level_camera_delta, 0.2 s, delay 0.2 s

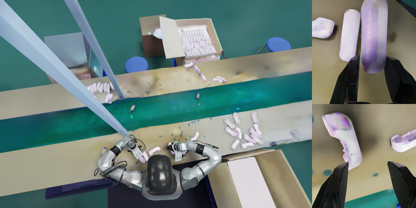R 89 1047 116, -34 94 7, -93 -32 -17, 46. L -146 1048 74, 23 89 -39, -79 -6 -60, 28. Camera 1117, -1 92 40, 100 2 0

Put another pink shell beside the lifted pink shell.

R511507499498484475501 L494507494505515496489
